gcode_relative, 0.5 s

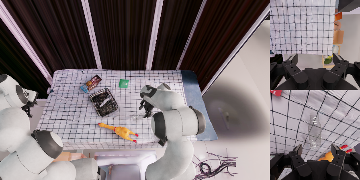R 447 -137 87, -19 46 -87, -92 -40 -1, 70. L 367 587 294, -1 1 -100, -100 0 1, 85. Camera -90 -43 1237, 55 -3 -84, -1 -100 3

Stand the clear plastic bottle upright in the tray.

T1 G91 G1 X-2.7 Y7.8 Z-42.1 A5.8 B2.6 C0.5 S70.0
